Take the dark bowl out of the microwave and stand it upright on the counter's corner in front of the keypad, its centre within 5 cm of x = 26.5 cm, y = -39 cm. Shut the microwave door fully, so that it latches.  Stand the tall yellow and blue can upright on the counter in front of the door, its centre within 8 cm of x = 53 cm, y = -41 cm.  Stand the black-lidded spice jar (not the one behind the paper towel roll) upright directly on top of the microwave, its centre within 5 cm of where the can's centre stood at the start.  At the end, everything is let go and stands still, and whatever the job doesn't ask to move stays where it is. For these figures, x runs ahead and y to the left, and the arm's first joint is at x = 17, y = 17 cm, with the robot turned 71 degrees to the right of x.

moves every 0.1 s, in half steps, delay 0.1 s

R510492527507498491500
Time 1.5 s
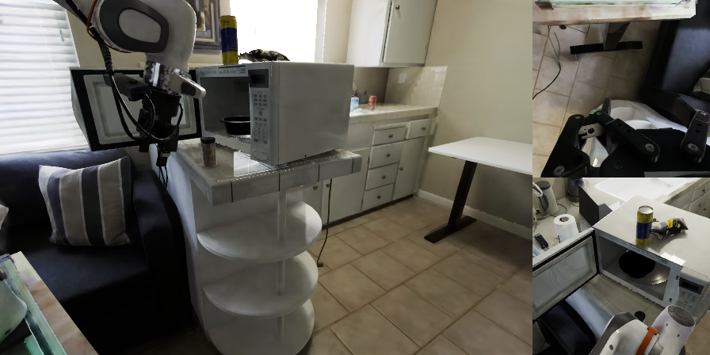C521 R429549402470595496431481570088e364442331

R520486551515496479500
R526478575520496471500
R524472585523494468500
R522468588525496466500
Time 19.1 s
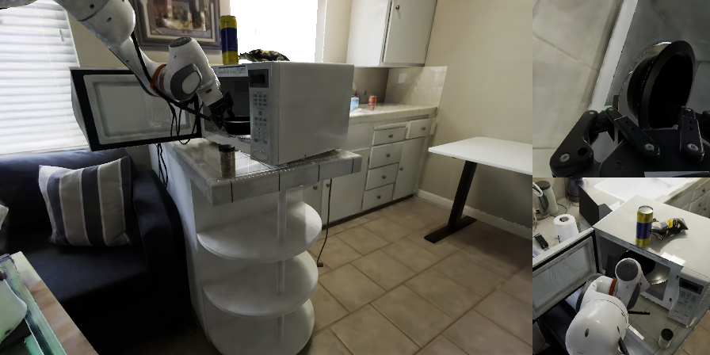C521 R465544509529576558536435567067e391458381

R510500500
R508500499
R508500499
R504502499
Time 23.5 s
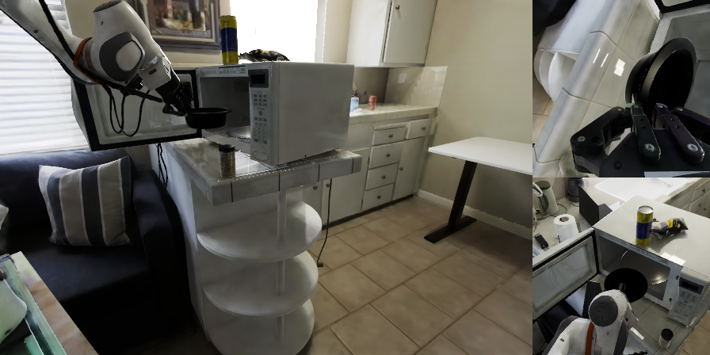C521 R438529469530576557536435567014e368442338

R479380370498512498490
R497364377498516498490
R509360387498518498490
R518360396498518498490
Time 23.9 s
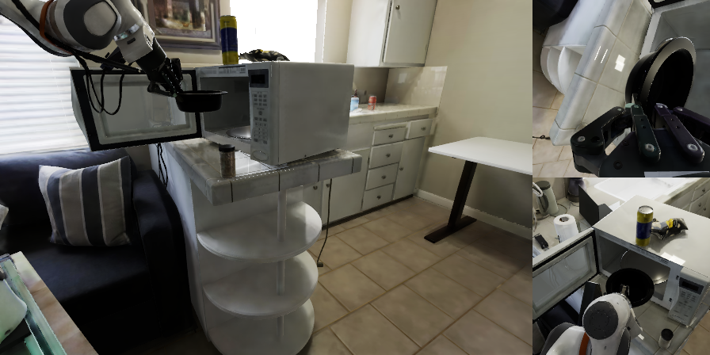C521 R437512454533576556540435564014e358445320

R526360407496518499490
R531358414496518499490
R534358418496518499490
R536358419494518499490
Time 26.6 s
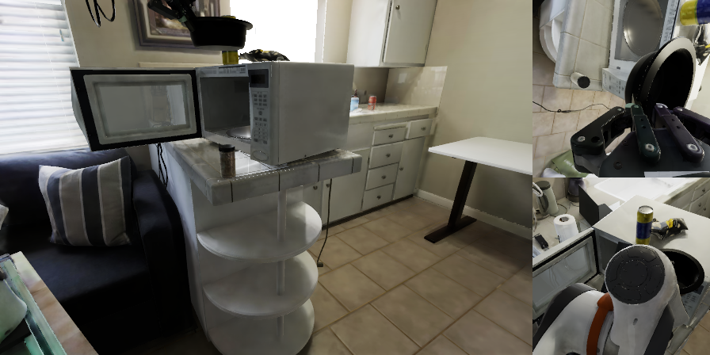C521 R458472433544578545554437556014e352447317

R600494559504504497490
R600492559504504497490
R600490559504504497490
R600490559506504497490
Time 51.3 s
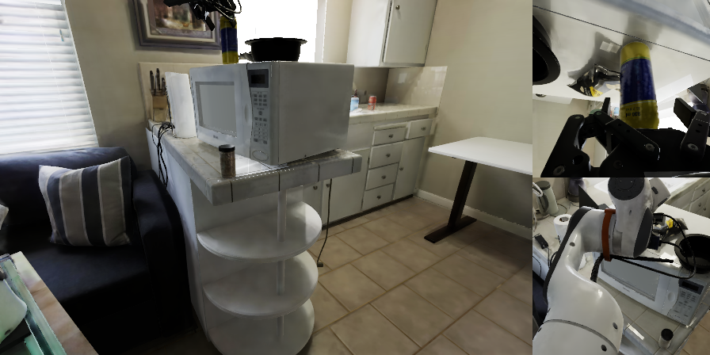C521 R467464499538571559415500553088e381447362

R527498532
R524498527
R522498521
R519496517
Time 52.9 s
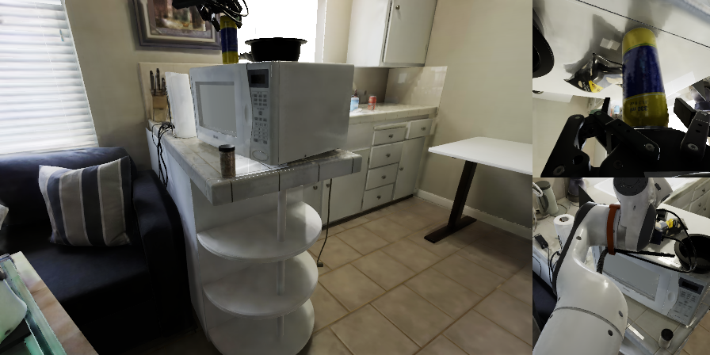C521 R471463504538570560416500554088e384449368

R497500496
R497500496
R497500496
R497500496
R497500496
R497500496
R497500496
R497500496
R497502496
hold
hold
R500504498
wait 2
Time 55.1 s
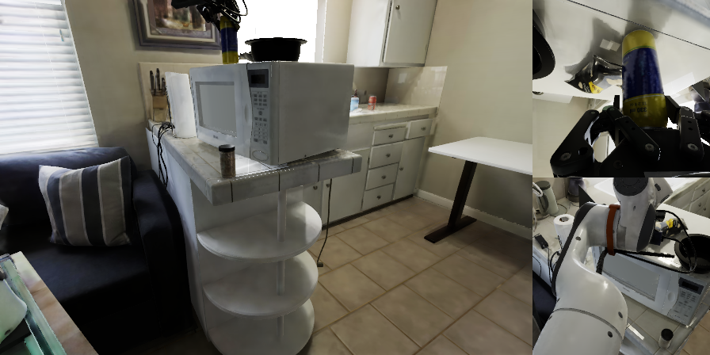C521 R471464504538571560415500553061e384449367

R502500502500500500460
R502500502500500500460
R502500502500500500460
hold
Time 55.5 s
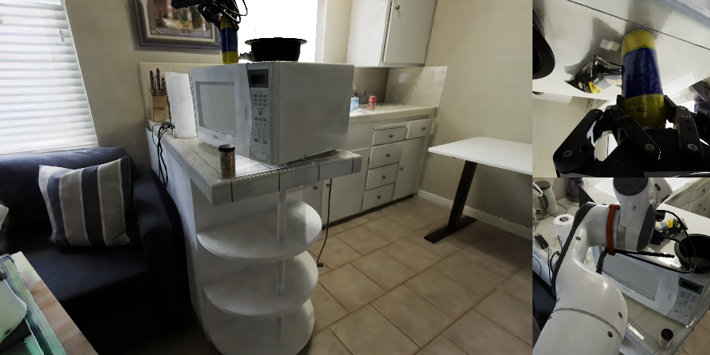C521 R471464504538571560415500553058e384449367

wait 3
R499480496
R495462493
R489446481
R484432474
R484440478
R489454483
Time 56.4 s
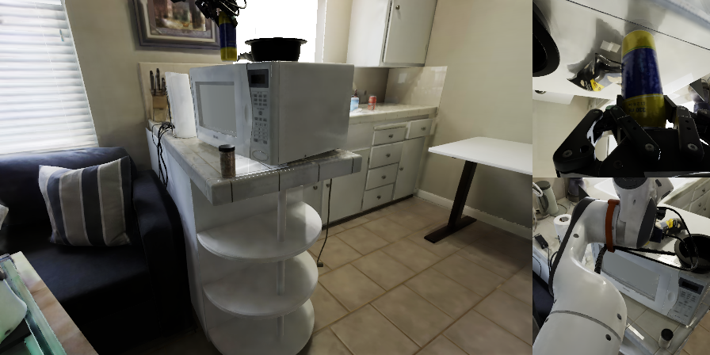C521 R470460501537572559416500554058e384449366

R493470493
R498480498
R498482500
R498482500
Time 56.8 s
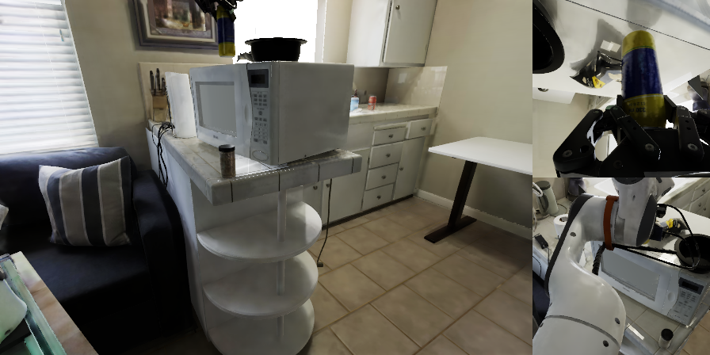C521 R469457500537572559416500554058e383448365

R498482500
R498484500
R498490500
R498496500
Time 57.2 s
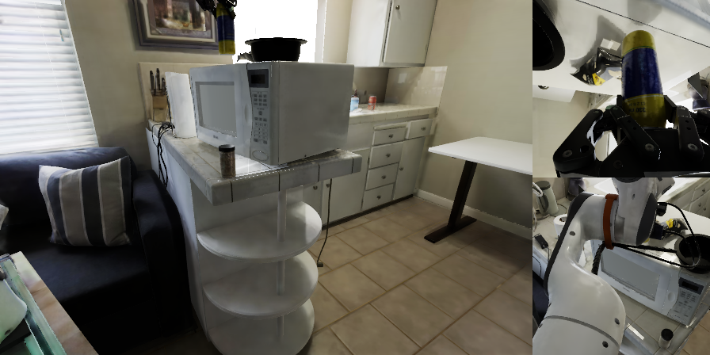C521 R469455500538571560416500554058e383448365

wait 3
R474502488500498500490
R448500476500494500490
R423500463500492500490
R410500454500490500490
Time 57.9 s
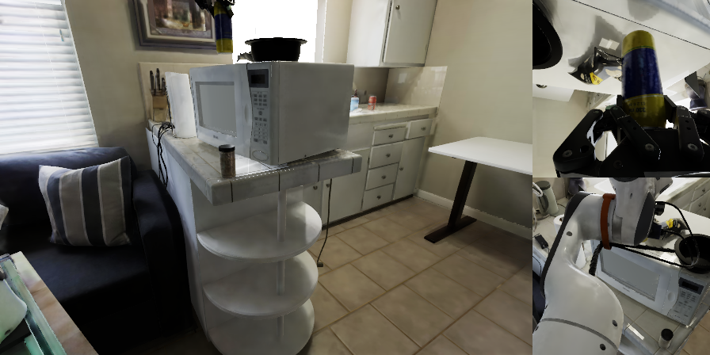C521 R466454499537571560415500552058e381447363

R405504448500490500490
R406508446500492500490
R411522447502492500490
R415534449502492498490
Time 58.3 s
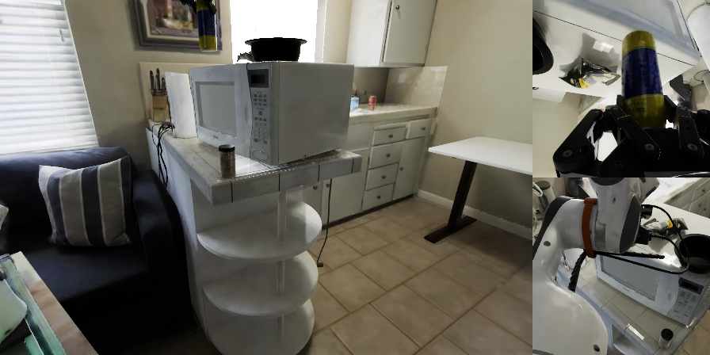C521 R452453494533572561412500548058e375444354

R428556457504494497490
R439574463504496497490
R459590474
R475598482
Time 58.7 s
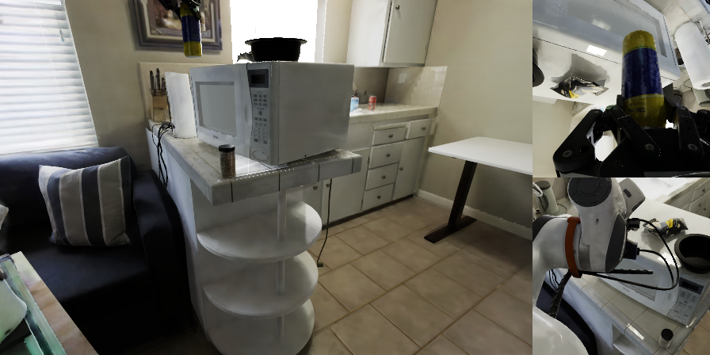C521 R441460489530572562410500544058e370442345

R488600488
R494598491
R499596492506502499490
R499594494506502497490
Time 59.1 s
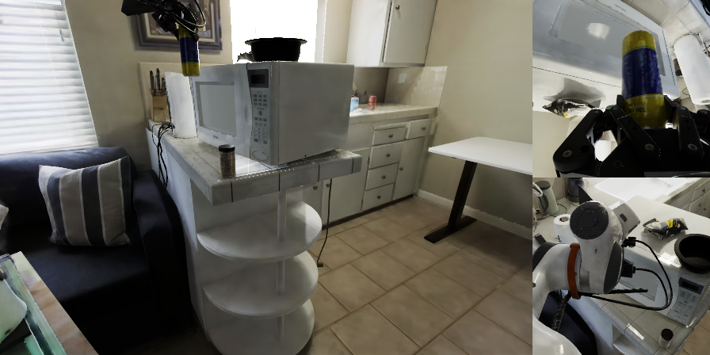C521 R439475488530573562410500543058e368442342

R499592494506502497490
R501590494506502497490
R501590496506502497490
R504590497506502497490
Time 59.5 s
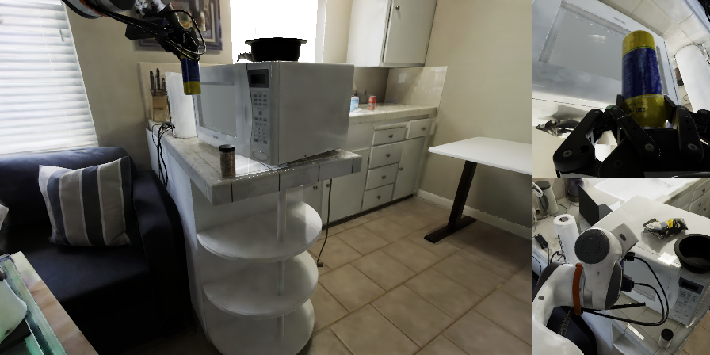C521 R439489488529573562410500543058e368442342

R504592501506502497490
R507594503506502497490
R507594503506502497490
R509594505506502497490
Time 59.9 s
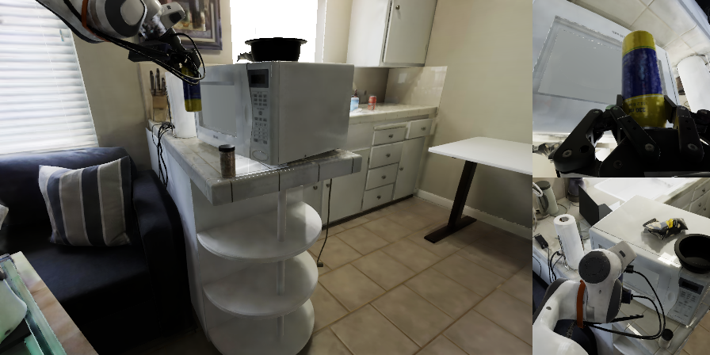C521 R438503487529573562409500543058e369442344

R509592503506502497490
R509592503506502497490
R509592503506502497490
R509592503506502497490
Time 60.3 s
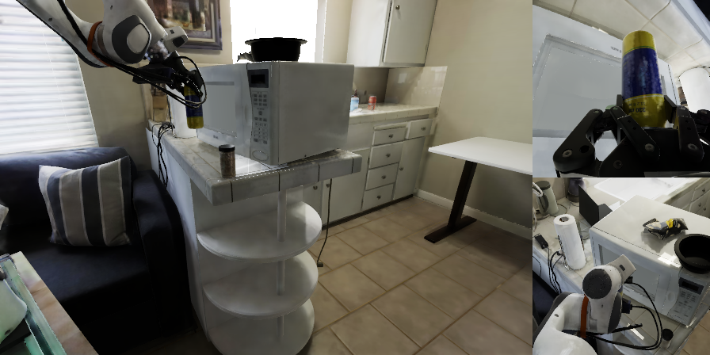C521 R439517488529573562409500542058e372443349

R507564503506502499490
R507558503506502499490
R505550503506502499490
R505548503506502499490
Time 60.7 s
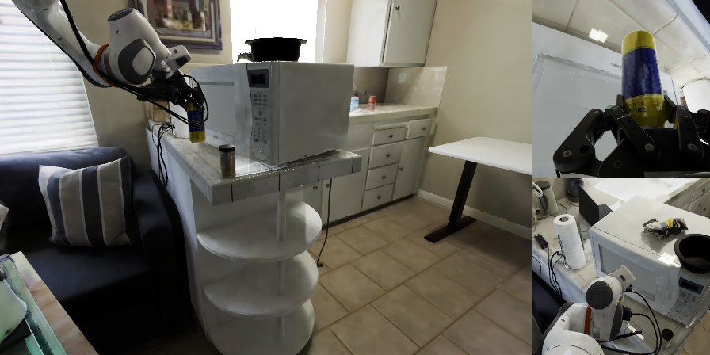C521 R439529488529573562409501542058e374444354

R504536501506502499490
R504532501508502499490
R504528501508502499490
R504526499506502499490
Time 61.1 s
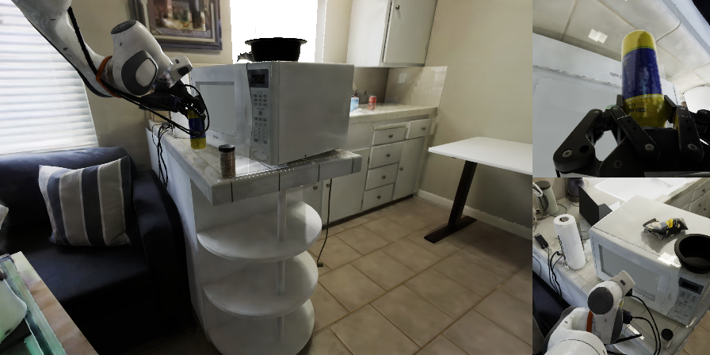C521 R439535489529573562409501541058e376445357

R502524500506502499490
R502520500506502499490
R502518500506502499490
R504518499506502499490
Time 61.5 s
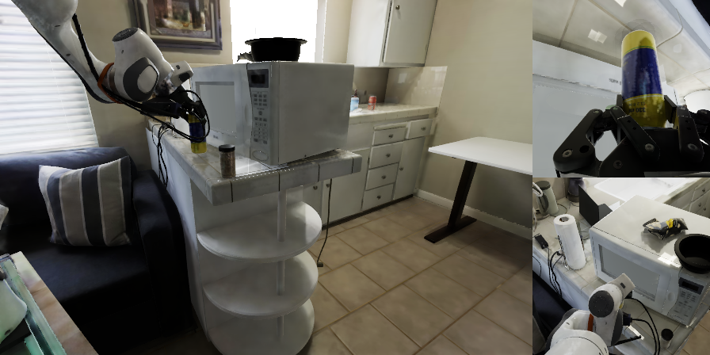C521 R439539489529573562409501541058e377445359

R504518497506502499490
R504514497506502499490
R504508497506502499490
R504504497506502499490
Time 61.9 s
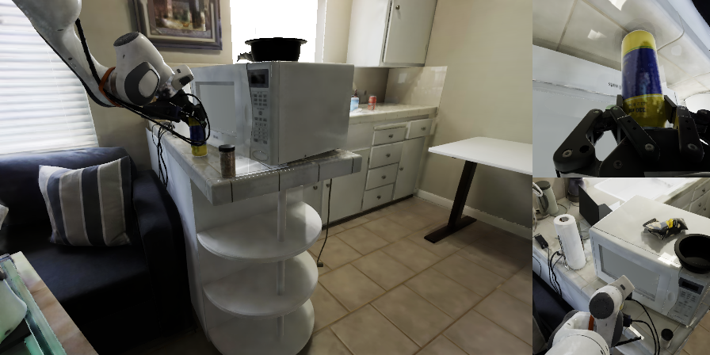C521 R439541489529573562409501541058e378446361

R503504495506502499490
R502504498506502499490
R502504498506502499490
R500504498
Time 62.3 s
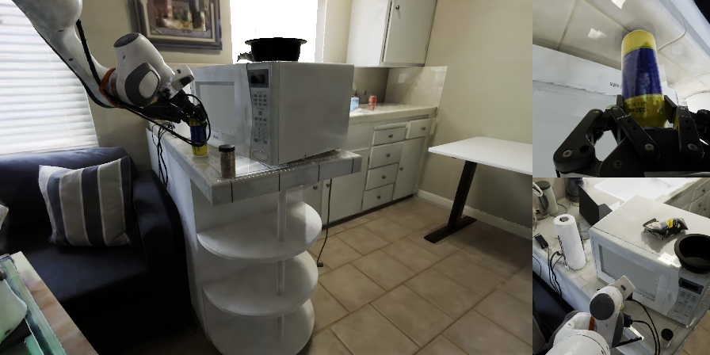C521 R440541489529572563409501541058e378446361

R498504498
R498504498
hold
hold
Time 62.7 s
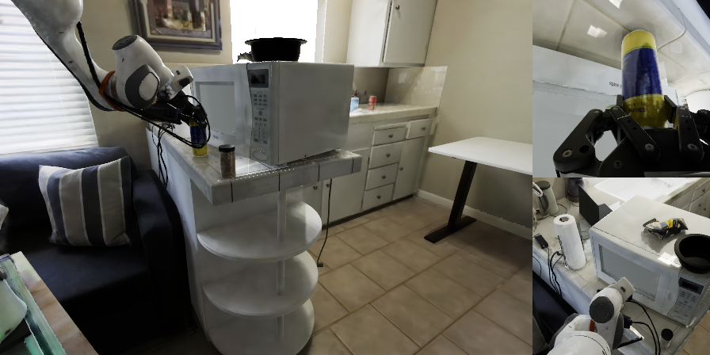C521 R440541489530571564409500542058e378446361

hold
hold
hold
hold
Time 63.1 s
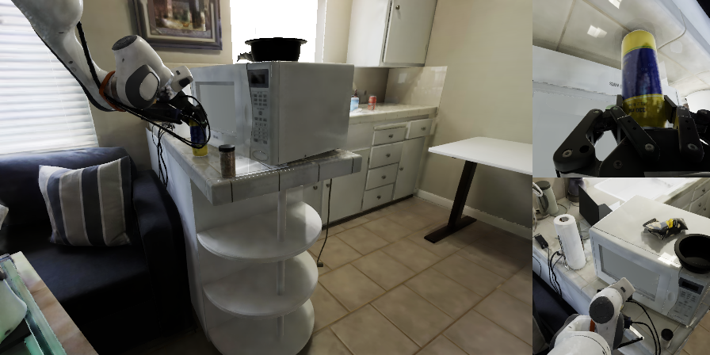C521 R440541489530570564409500542058e378446361

hold
hold
hold
hold
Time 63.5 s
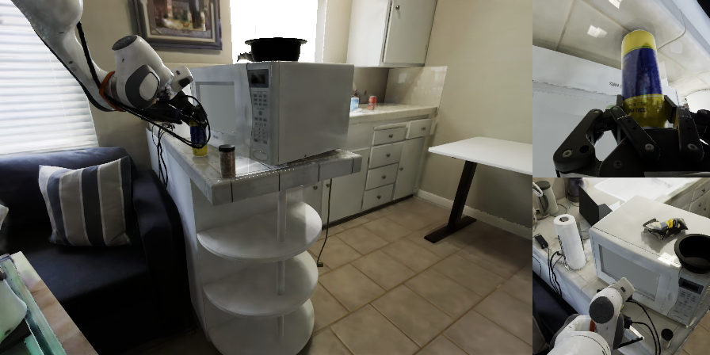C521 R440541489530570564409500542058e378446361

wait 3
R500502498498500500531
R499502496498500500531
R499500496500500500531
R498496498500500500522
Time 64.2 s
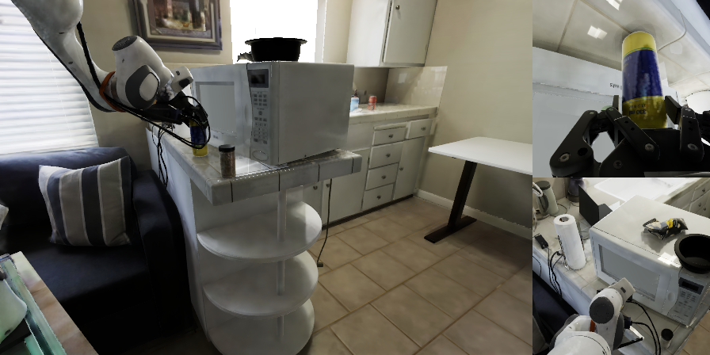C521 R440542488530571564409500542071e378446361

R491472483500500500512
R483452468
R476432449
R469420432
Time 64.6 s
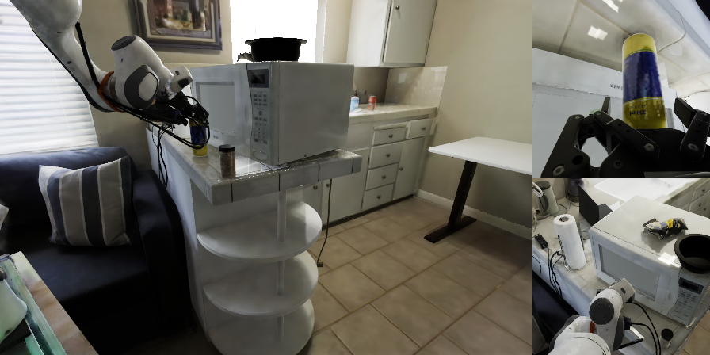C521 R439540487530571564409500542089e377445359

R472424413498504500500
R478432402496506503500
R497454393494510503500
R513474391494512503500
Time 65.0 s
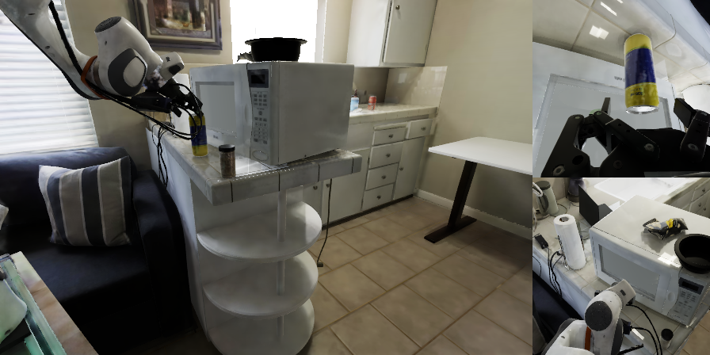C521 R437532478531570564410500544089e372443348

R527490390493516505500
R534500393493516505500
R537502399493518505500
R537500401492518503500
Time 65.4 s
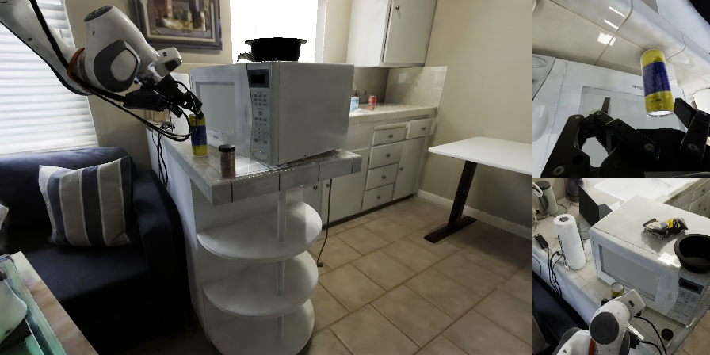C521 R442531464534573560414499551089e368442338

R537500403492518503500
R535500403494518503500
R535500403494520503500
R535500403492520503500
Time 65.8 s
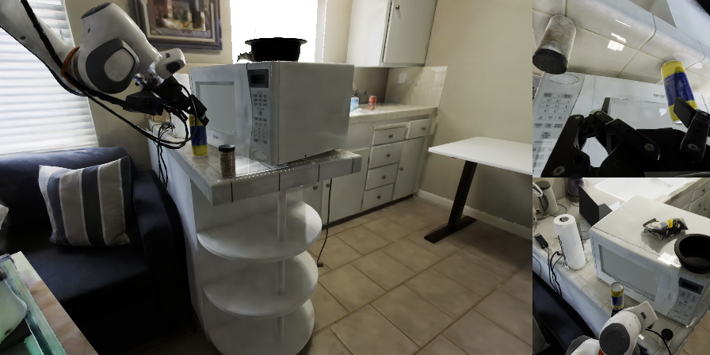C521 R449534451538575554419499558089e364442333

R537500403492520503500
R538500405492520503500
R523496430494514503500
R520496436496514501500
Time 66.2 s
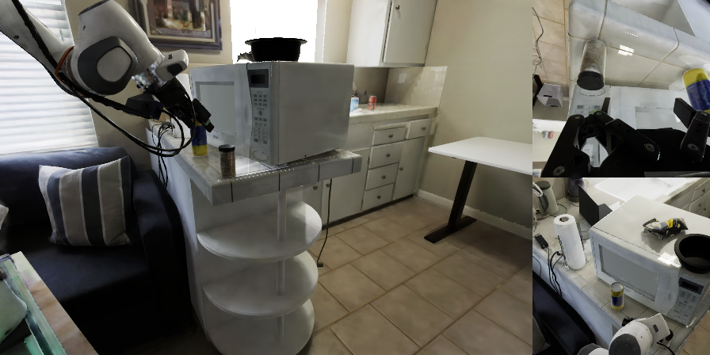C521 R455536439541577548425499566089e361443330

R519494440496512501500
R521496440494512501500
R515492451496510501500
R512490458496508501500
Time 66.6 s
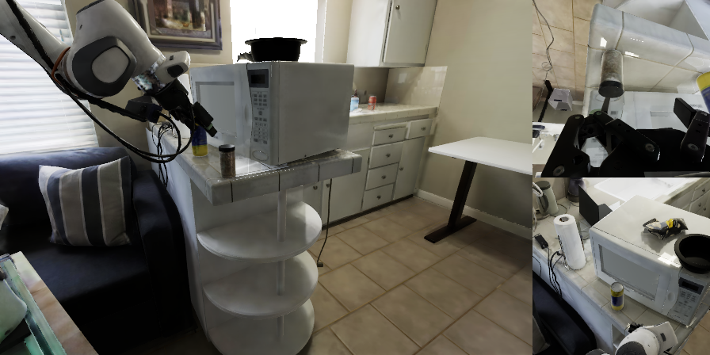C521 R459538432543578545429499570089e359443329

R510490462496508501500
R510490462496508501500
R511490464496506501500
R509490466496506501500
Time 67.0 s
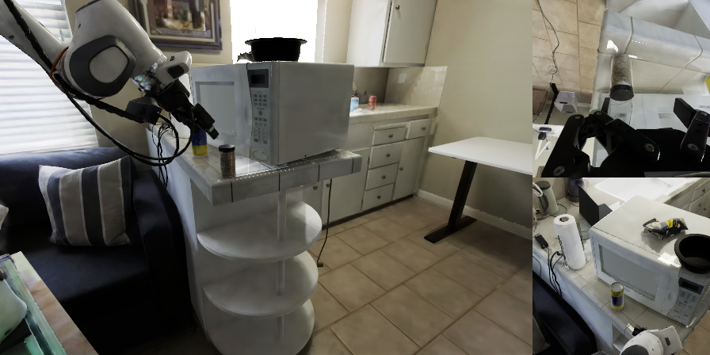C521 R461538428544579543431499573089e358443328

R507490468496506501500
R507490468496506501500
R507488468496506501500
R504488475
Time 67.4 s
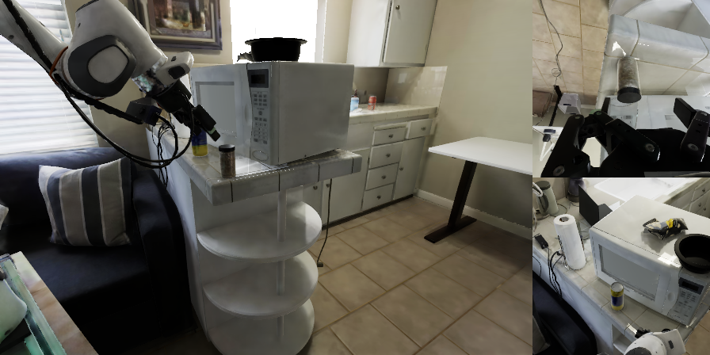C521 R462539425544579541433499574089e358443328

R503486479
R499486484
R499486484
R498486486
R498486486
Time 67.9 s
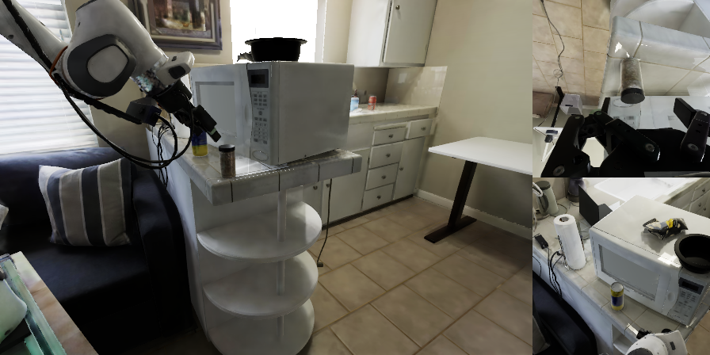C521 R463539423545580541434499575089e357443328

R498488488
R497490492
R497496496
hold
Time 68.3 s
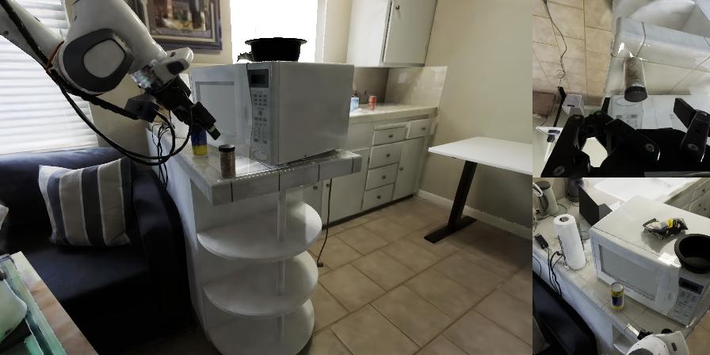C521 R463537422545580540434499576089e355444326

R498502502
R501504504
R501502504
hold
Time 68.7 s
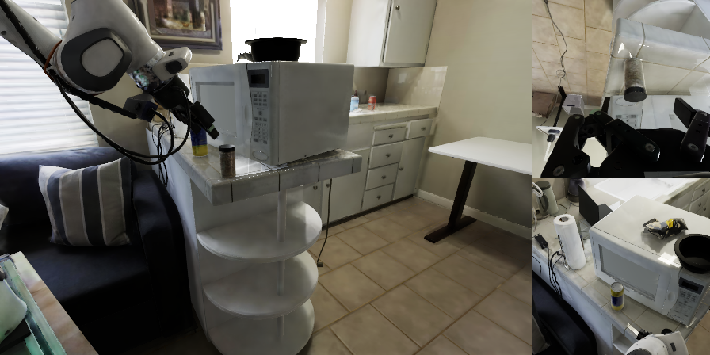C521 R462537422545580539434500575089e355444326

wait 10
R502498502
R502498502
R504498501
R514516510
R525534520
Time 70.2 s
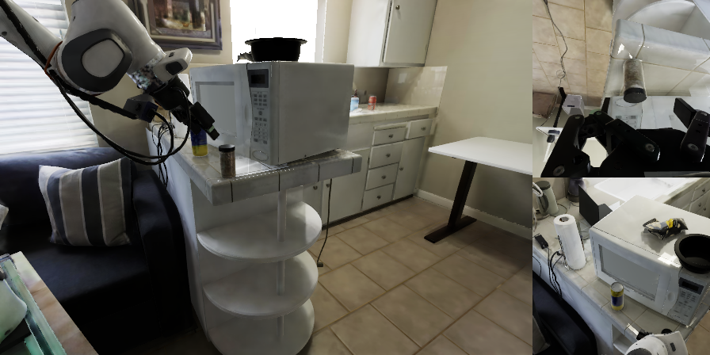C521 R462538422545580539434500576089e356444327

R535550527
R540560534
R540562536
R538554535502498498500
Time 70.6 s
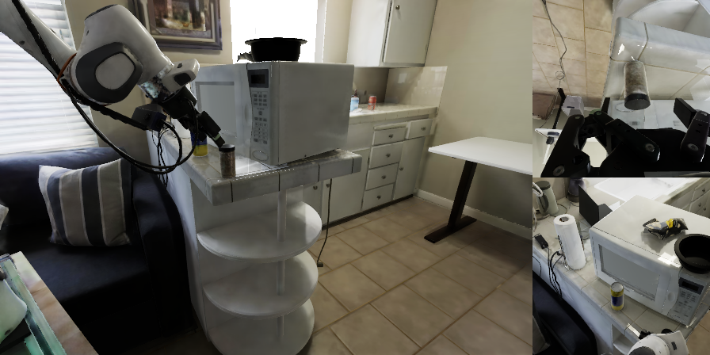C521 R466544424545580539435500576089e362442333

R533544529
R525528520
R521520517
R518514513
